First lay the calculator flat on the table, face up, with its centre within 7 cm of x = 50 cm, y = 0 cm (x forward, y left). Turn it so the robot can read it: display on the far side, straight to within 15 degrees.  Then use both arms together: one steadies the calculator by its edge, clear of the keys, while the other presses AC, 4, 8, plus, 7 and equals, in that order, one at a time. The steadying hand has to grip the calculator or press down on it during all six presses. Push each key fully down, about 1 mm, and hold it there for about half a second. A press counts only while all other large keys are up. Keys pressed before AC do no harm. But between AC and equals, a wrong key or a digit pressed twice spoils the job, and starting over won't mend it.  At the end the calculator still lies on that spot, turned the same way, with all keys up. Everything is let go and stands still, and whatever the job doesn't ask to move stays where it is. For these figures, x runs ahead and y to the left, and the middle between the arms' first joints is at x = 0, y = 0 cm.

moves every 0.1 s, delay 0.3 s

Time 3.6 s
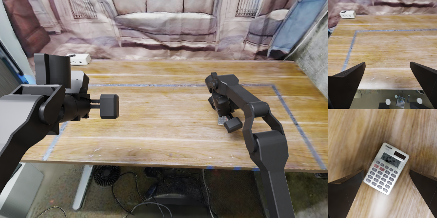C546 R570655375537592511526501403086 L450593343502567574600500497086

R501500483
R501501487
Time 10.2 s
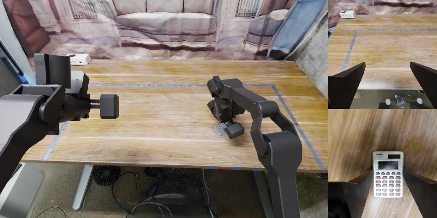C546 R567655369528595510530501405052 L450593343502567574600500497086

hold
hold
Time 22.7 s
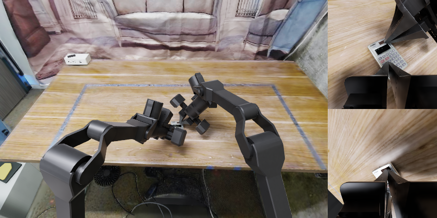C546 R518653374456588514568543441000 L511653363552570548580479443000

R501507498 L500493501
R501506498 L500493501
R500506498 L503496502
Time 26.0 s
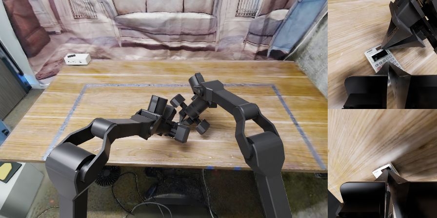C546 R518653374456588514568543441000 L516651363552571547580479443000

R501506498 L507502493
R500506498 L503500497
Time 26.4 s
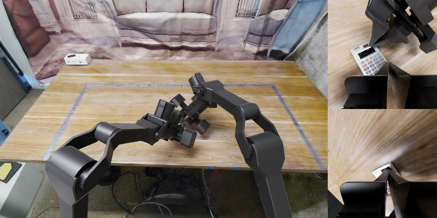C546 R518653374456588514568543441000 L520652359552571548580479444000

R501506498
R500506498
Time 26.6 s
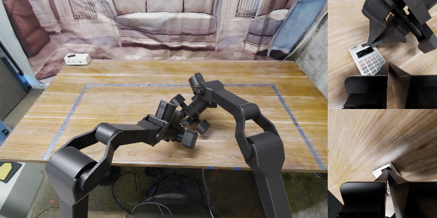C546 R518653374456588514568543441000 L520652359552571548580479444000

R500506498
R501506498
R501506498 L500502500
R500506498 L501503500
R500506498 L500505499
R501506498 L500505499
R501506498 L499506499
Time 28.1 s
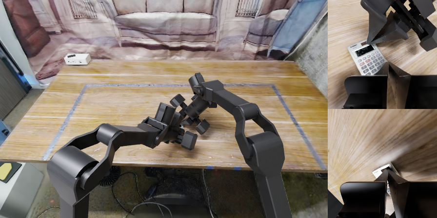C546 R518653374456588514568543441000 L520653359552570549580479444000

R500505498 L501492501
R500506497 L490493508
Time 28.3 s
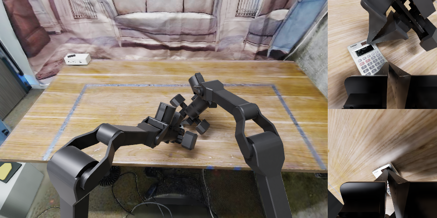C546 R518653374456588514568543441000 L520653358552571547580479444000

R501506498 L479495515
R501507498 L477498517
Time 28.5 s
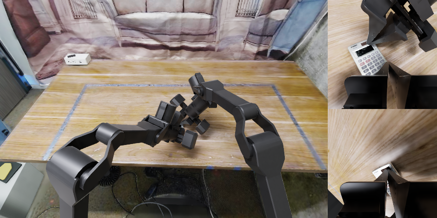C546 R518653374456588514568543441000 L520652359552571547580479444000

R500506498 L481501514
R500506498 L491501507
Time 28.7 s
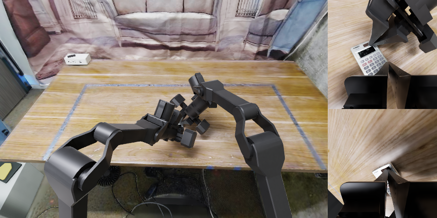C546 R518653374456588514568543441000 L516651361552571548581479445000

R501506498 L498500503
R501506498
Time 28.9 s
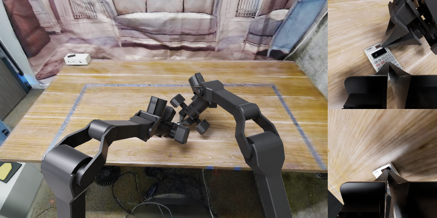C546 R518653374455588514568543441000 L512652364552571548580479445000

R500506498
R500506498
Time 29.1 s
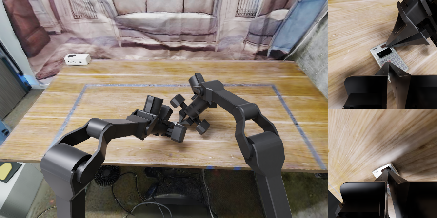C546 R518653374456588514568543441000 L511652365552571547580479444000

R501506498
R501506498
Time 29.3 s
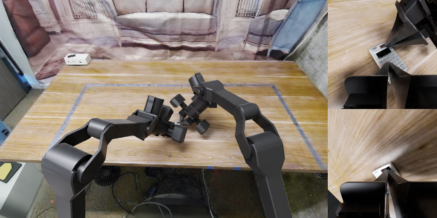C546 R518653374456588514568543441000 L511652365552571548580479444000

R500506498
R500506498
R501506498
R501506498 L499501499
R500506498 L499503499
R500506498 L499505499
R501505498 L500506499
R501506498 L499506498
R500506498 L499506497
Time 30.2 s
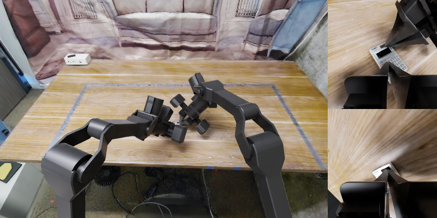C546 R518653374456588514568543441000 L511652365552571548580479444000

R500506498 L499504498
R501505498 L499503499
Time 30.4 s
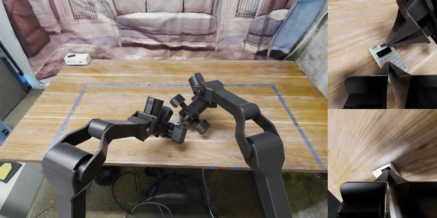C546 R518653374456588514568543441000 L511653365552571548580479444000

R501506498 L499503499
R500506498 L499503499
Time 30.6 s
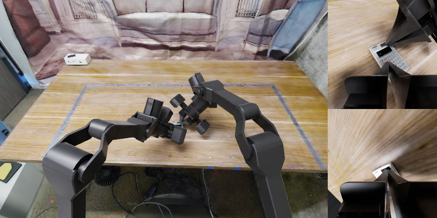C546 R518653374456588514568543441000 L511653364552570548580479444000

R500506498 L500499500
R501505498 L501494501
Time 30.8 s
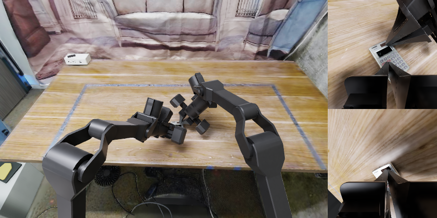C546 R518653374456588514568543441000 L511653364552570548580479444000

R501506498 L501492501
R500506498 L501492500
R500506498 L507495494
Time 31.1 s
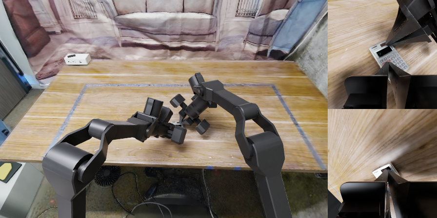C546 R518653374456588514568543441000 L511653364552571547580478444000

R501506498 L514496487
R501505498 L516500484
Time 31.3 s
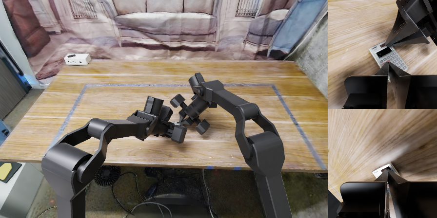C546 R518653374456588514568543441000 L511652364552571547580479444000

R500506498 L514502487
R500506498 L507501494
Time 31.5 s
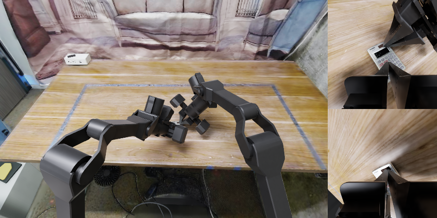C546 R518653374456588514568543441000 L514651361552571547580479444000

R501506498 L502499498
R501506498
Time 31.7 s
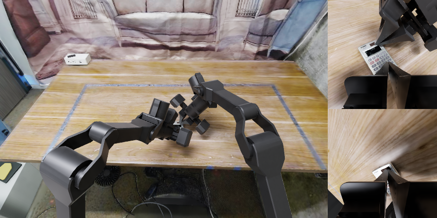C546 R518653374456588514568543441000 L516652359552571547580479444000

R500506498
R500506498
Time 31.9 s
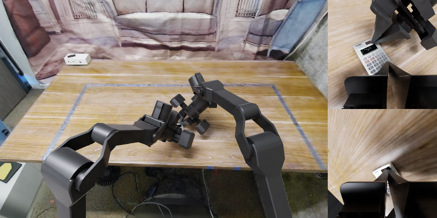C546 R518653374456588514568543441000 L517652359552571547580479444000

R501506498
R501506498
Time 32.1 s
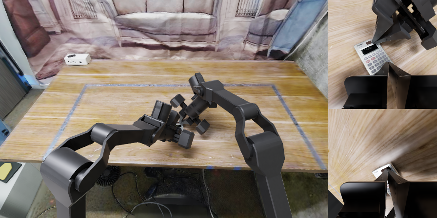C546 R518653374456588514568543441000 L517652359552571548580479444000

R500506498
R500505498
R501506498
R501507498
R500506498
R500506497 L500502501
R501506498 L500504501
R501506498 L500506500
R500506498 L499507500
R500506498 L499506499
R501506498 L498506498
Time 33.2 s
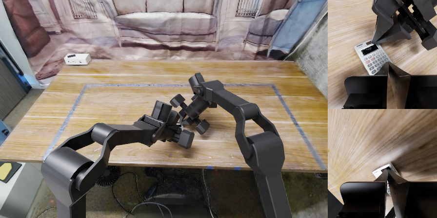C546 R518653374455588514568543441000 L517653359552571548580479444000

R501506498 L498505498
R500506498 L498504499
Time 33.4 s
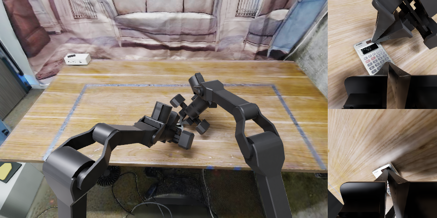C546 R518653374455588514568543441000 L517653359552570548580479444000

R500506498 L498504499
R501506498 L499504498
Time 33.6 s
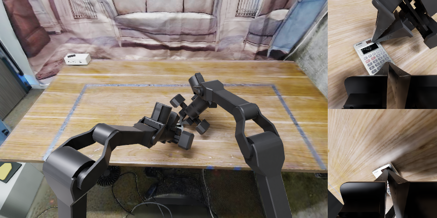C546 R518653374455588514568543441000 L517653359552570549580479444000

R501506498 L500499499
R500506498 L501494501
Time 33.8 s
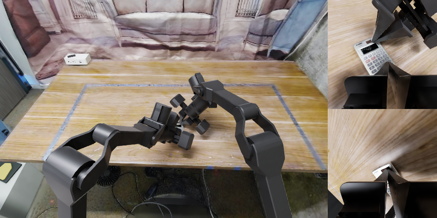C546 R518653374455588514568543441000 L517653359552570549580479444000

R500506498 L500493501
R501506498 L500492501
R501506498 L500495501
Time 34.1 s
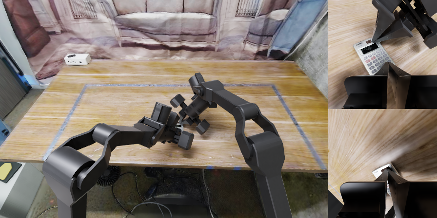C546 R518653374455588514568543441000 L517653359552571547580479444000

R500506498 L500497501
R500506498
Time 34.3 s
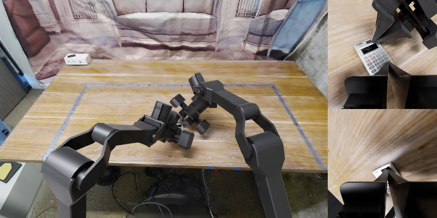C546 R518653374455588514568543441000 L517652359552571547580479444000

R501506498
R501506498
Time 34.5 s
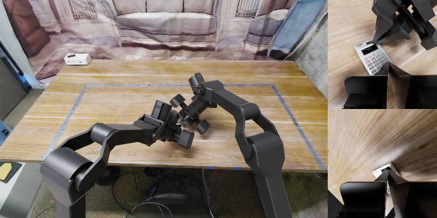C546 R518653374455588514568543441000 L517652359552571547580479444000

R500506498
R500506498
R501506498
R501506498
R500506498
R502496498499500499500 L497491498
R505486498 L494482496
R519479495502503500540 L483473491502498499540
R533475490505506501540 L476470486504497498540
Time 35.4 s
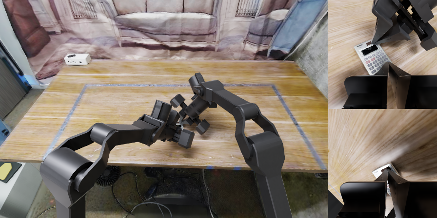C546 R518653374456589514568543440000 L517650358552571547580479444000

R538476490506508502540 L473471483505496498540
R537480489505508501540 L474473483505496498540
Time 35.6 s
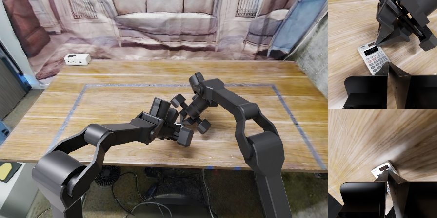C546 R521650372457589513568541439009 L514645357552570549581479445009

R529484491504506501537 L479478486504497498537
R523486493503505500525 L483483489503497498524
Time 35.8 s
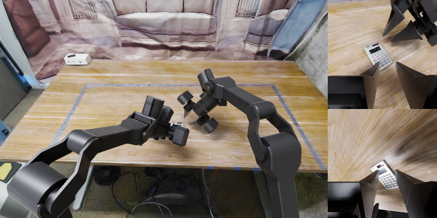C546 R529644371457588520563545437049 L508639354551568553582480446048

R512493497501503500500 L491491494
R503497499 L497497498
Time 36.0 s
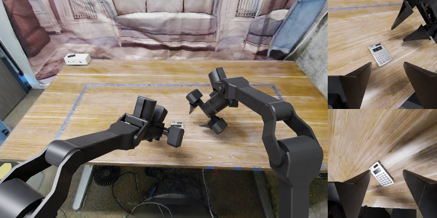C546 R537640368458587525560548436085 L503633351551565557583480448085

hold
hold
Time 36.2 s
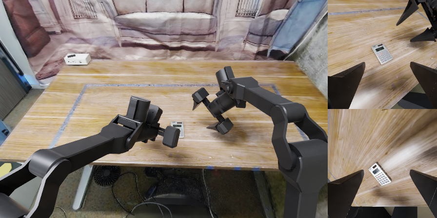C546 R539639368458587527559548435086 L502632350551564558583480448086

hold
hold
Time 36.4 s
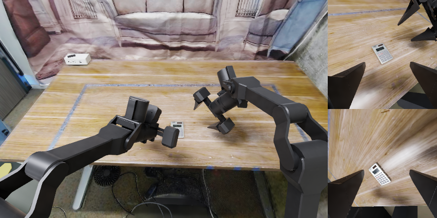C546 R538638368458587527559548435086 L502632350551564558583480448086

hold
hold
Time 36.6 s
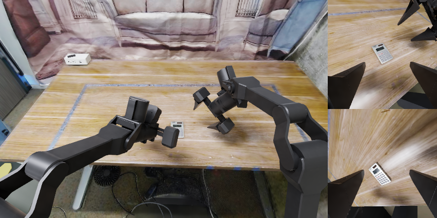C546 R538638368458587527559548435086 L502632350551564558583480448086

hold
hold
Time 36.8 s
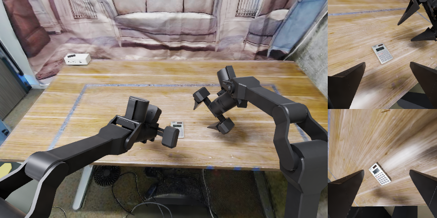C546 R538638368458587527559548435086 L502632350551564558583480448086

hold
hold
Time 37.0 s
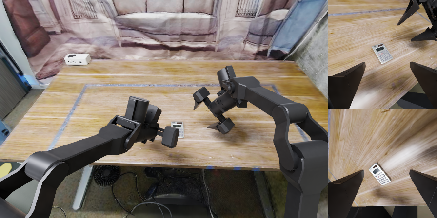C546 R538638368458587527559548435086 L502632350551564558583480448086

hold
hold
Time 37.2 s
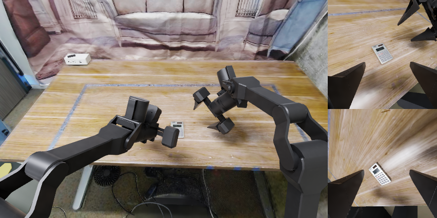C546 R538638368458587527559548435086 L502632350551564558583480448086

hold
hold
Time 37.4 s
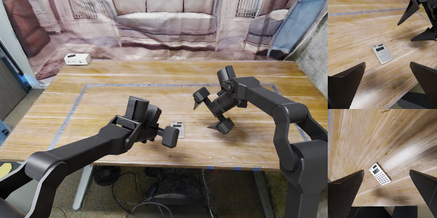C546 R538638368458587527559548435086 L502632350551564558583480448086

done
